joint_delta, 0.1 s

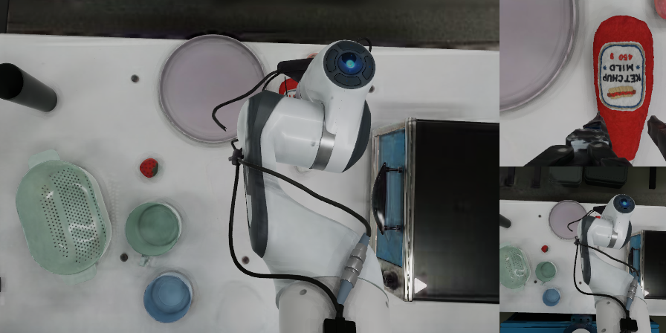R joints -12 35 3 -97 -1 131 -17, 664 -105 128, 0 1 -100, 14 -99 -1, 37. Camera 511 18 1054, 4 -1 -100, 1 -100 1

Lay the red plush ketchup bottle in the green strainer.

R496527499517498510491541
